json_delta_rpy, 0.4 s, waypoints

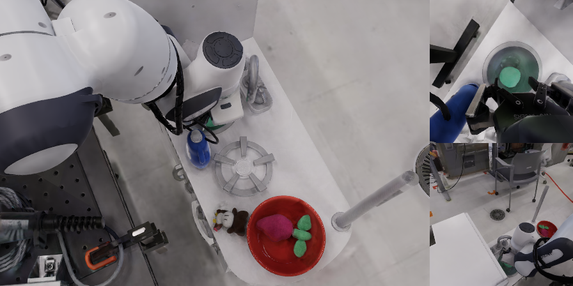R 576 171 5, -1 16 -99, 76 64 10, 83. Camera 415 -243 981, 13 31 -94, 92 -38 0

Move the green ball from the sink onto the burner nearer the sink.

{"arm": {"position": {"x": 0.2, "y": -0.3, "z": -29.2}, "rotation": {"roll": -5.1, "pitch": 0.7, "yaw": 0.5}}}
